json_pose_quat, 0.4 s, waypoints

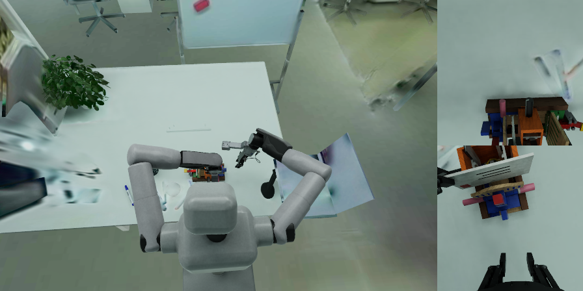R 448 -144 109, 2 30 -95, 97 -25 -6, 31. L 384 -8 128, 26 -1 -97, 3 100 0, 3. Camera -170 4 1345, 51 -3 -86, -6 -100 0
{"right": {"position": [0.448, -0.144, 0.109], "rotation": [0.114, -0.784, -0.602, -0.098], "gripper": 0.031}, "left": {"position": [0.384, -0.008, 0.128], "rotation": [0.132, 0.013, 0.991, -0.003], "gripper": 0.003}}

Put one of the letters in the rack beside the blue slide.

{"right": {"position": [0.447, -0.144, 0.109], "gripper": 0.032}, "left": {"position": [0.384, -0.008, 0.117], "rotation": [0.131, 0.013, 0.991, -0.002], "gripper": 0.000}}
